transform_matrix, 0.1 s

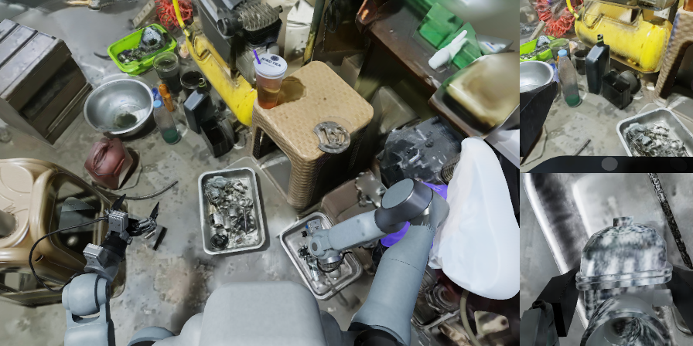R 348 -202 100, 14 4 -99, 21 -98 -1, 62. L 421 331 521, 93 -25 -27, -26 -97 0, 101. Camera 35 6 1474, 43 -2 -90, -3 -100 1
right matrix: 0.967 0.213 0.142 0.348 0.210 -0.977 0.039 -0.202 0.147 -0.008 -0.989 0.100; gripper: 0.062
left matrix: 0.258 -0.259 0.931 0.421 -0.071 -0.966 -0.249 0.331 0.964 -0.002 -0.268 0.521; gripper: 0.101

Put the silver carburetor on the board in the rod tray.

right matrix: 0.960 0.243 0.141 0.348 0.241 -0.970 0.036 -0.204 0.145 -0.001 -0.989 0.095; gripper: 0.020
